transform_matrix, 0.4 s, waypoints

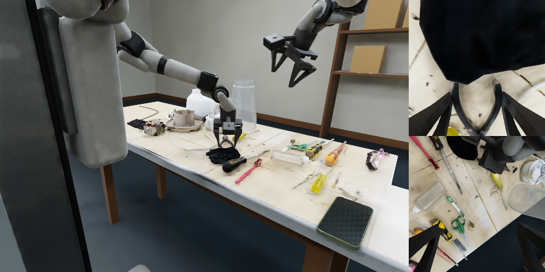R 475 -209 272, 6 42 -91, 37 84 41, 89. L 441 -35 14, 0 0 -100, -65 76 0, 55. Camera -205 -538 337, 68 65 -34, 69 -72 0
right matrix: -0.927 0.370 0.055 0.475 0.358 0.835 0.417 -0.209 0.108 0.407 -0.907 0.272; gripper: 0.089
left matrix: -0.759 -0.651 0.000 0.441 -0.651 0.759 -0.001 -0.035 0.001 -0.001 -1.000 0.014; gripper: 0.055

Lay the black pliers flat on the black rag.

right matrix: -0.928 0.368 0.057 0.475 0.357 0.835 0.419 -0.208 0.106 0.409 -0.906 0.272; gripper: 0.090
left matrix: -0.759 -0.651 0.000 0.439 -0.651 0.759 -0.003 -0.034 0.002 -0.003 -1.000 0.053; gripper: 0.042
